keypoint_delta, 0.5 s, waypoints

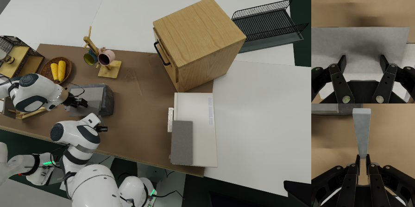R -440 823 155, 2 98 21, 100 -2 -2, 14. L -585 784 293, 1 100 0, -100 1 3, 71. Camera 921, -14 93 34, 99 15 0

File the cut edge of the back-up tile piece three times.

R501499496510500498482501498 L500508499502499500493501500
